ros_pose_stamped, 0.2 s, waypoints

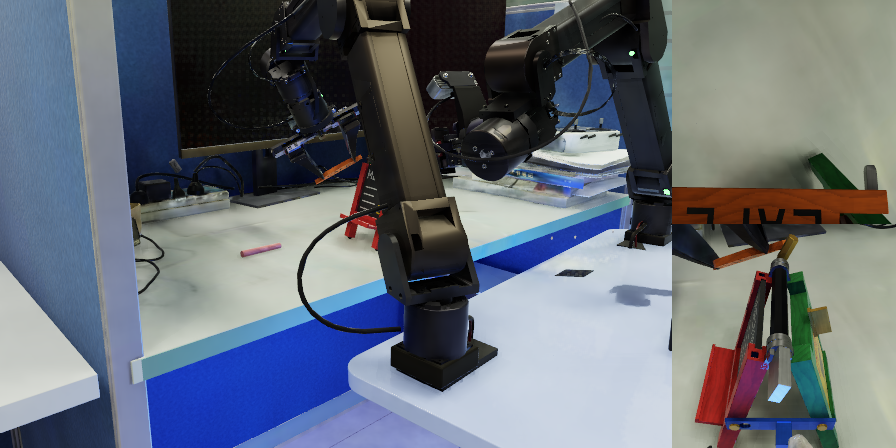R 184 70 156, 92 -19 -35, -19 -98 1, 26. L 403 63 124, 5 -55 -84, -51 -73 45, 59. Camera -294 702 267, 71 -65 -26, -68 -74 0
right_pose: {position: {x: 0.1843, y: 0.0697, z: 0.1555}, orientation: {x: 0.818, y: -0.077, z: 0.567, w: 0.061}}
right_gripper: {position: 0.0261}
left_pose: {position: {x: 0.4032, y: 0.0631, z: 0.1237}, orientation: {x: 0.926, y: -0.246, z: 0.096, w: 0.269}}
left_gripper: {position: 0.0592}

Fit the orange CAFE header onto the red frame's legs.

right_pose: {position: {x: 0.1843, y: 0.0699, z: 0.1552}, orientation: {x: 0.818, y: -0.077, z: 0.567, w: 0.061}}
left_pose: {position: {x: 0.3852, y: 0.0568, z: 0.1594}, orientation: {x: 0.958, y: -0.048, z: 0.038, w: 0.281}}
left_gripper: {position: 0.0182}
